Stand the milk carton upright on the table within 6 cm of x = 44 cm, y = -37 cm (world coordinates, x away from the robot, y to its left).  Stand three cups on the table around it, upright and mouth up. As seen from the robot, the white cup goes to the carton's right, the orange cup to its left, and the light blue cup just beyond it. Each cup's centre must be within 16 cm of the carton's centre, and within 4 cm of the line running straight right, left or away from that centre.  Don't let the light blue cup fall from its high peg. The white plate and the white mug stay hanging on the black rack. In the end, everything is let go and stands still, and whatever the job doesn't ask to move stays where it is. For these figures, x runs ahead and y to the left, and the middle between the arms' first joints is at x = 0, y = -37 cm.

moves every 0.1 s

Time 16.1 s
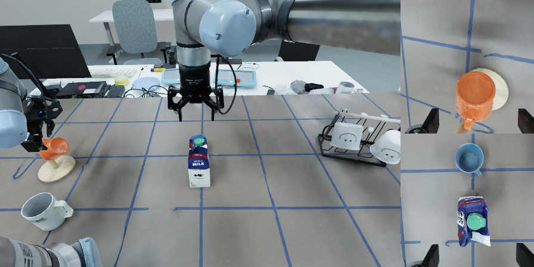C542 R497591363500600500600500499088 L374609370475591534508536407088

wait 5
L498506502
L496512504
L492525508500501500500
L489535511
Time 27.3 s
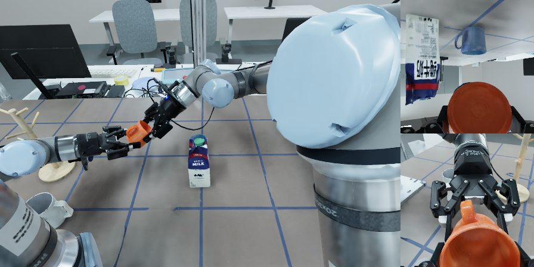C542 R448612374424555465459500591076 L447615373589521540459500591069

L499500500500500500521
L492498497500500500516
L485496493
R506495503 L469492486
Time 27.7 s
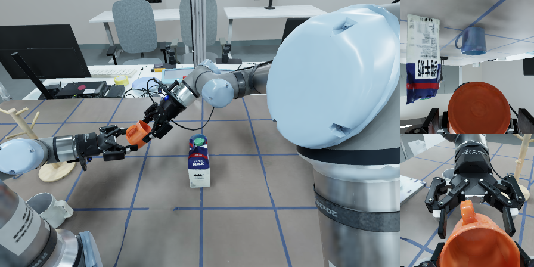C542 R447612374424555465458500591076 L445614373589520540459500591088

R512491506 L457489479
R519490508501500497490 L446488473497500503500
R525490509503500495490 L441488469495500506500
R525499505506500488490 L441490467490499512494
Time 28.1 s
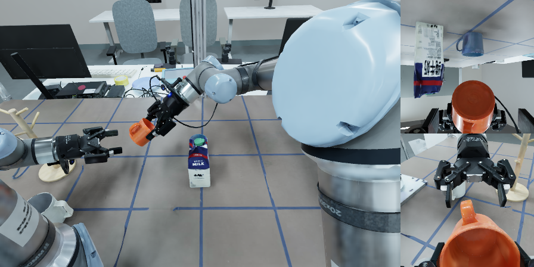C542 R451610375425556465458500591076 L434612368589523540458501591088

R524507500509500483490 L443494467487499516494
R524520493513500474490 L441497465481497523487
R523530488516500467490 L438500463477496528487
R524537484519500461490 L433502460473494533486
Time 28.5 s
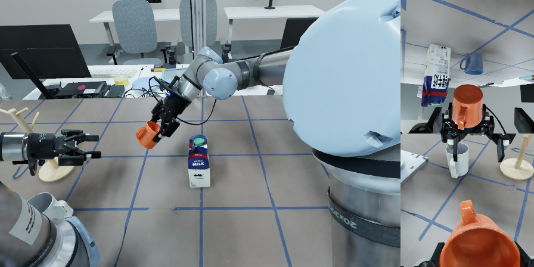C542 R457614373438573471458500591076 L420611360582543537457506590079

R525541482521501458490 L429503458471493537487
R525540483522501458490 L426503457471491539486
R524538483521501460490 L424502456471490540487
R521534486519501464490 L424501456472489540486
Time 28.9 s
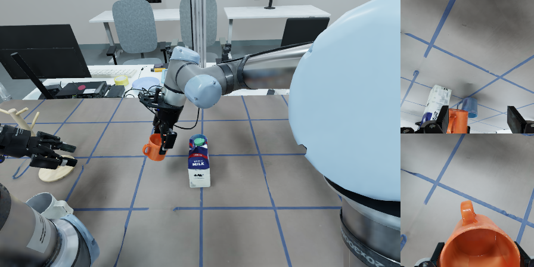C542 R462624368468593484458501591076 L403612350561574527449511585065

R519530487517500467490 L424500456473489540487
R516530489515500473490 L429499459476489538488
R514532491512500476490 L433498461478489537489
R510539493509500483490 L440498466481490533491
